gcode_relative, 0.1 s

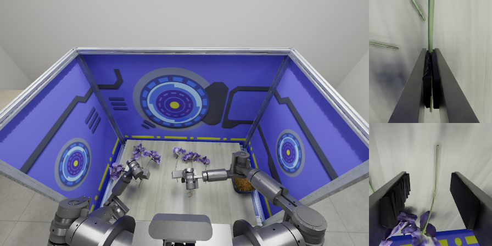R 434 47 103, 27 22 -94, -20 96 17, 40. L 414 353 87, 5 0 -100, -19 -98 -1, 2. Camera -90 -21 1312, 67 3 -75, 3 -100 -2

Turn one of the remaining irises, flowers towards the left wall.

T1 G91 G1 X-1.8 Y-8.6 Z17.0 A0.0 B0.0 C0.0 S40.7
T2 G91 G1 X0.4 Y-5.0 Z16.1 A0.0 B-0.7 C0.1 S0.0
